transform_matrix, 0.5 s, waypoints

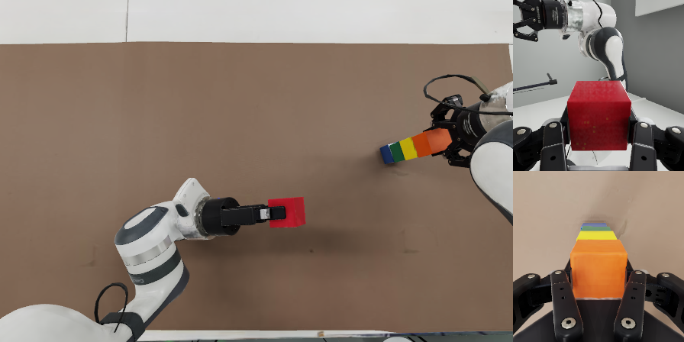R 593 -384 177, -1 0 -100, -97 -25 1, 50. L 450 -50 270, 7 -86 50, -4 50 86, 49. Camera 465 5 752, 12 -1 -99, -1 -100 1
right matrix: 0.253 -0.967 -0.009 0.593 -0.967 -0.253 -0.001 -0.384 -0.002 0.009 -1.000 0.177; gripper: 0.050
left matrix: 0.997 -0.039 0.067 0.450 0.077 0.503 -0.861 -0.050 0.000 0.864 0.504 0.270; gripper: 0.049

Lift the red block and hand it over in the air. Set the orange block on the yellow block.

right matrix: 0.248 -0.969 -0.005 0.595 -0.969 -0.248 -0.004 -0.384 0.003 0.006 -1.000 0.173; gripper: 0.010
left matrix: 0.997 -0.040 0.063 0.449 0.074 0.500 -0.863 -0.049 0.003 0.865 0.502 0.269; gripper: 0.009
